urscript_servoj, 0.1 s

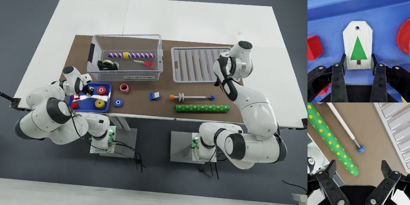R joints -1 -39 -1 -143 0 105 -64, 352 -414 248, 0 1 -100, 89 -45 -1, 88. L joints -6 -29 35 -168 23 142 17, 289 555 15, 1 -1 -100, -12 -99 1, 46. Camera -240 -4 1171, 39 2 -92, 7 -100 1
servoj([-0.0212, -0.6820, -0.0229, -2.4883, 0.0009, 1.8302, -1.1164]) # right
rq_move(0) # right
servoj([-0.1043, -0.5034, 0.6024, -2.9268, 0.4074, 2.4844, 0.2995]) # left
rq_move(123) # left

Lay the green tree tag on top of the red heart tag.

servoj([-0.0994, -0.5121, 0.5987, -2.9250, 0.4107, 2.4709, 0.2921]) # left
rq_move(237) # left
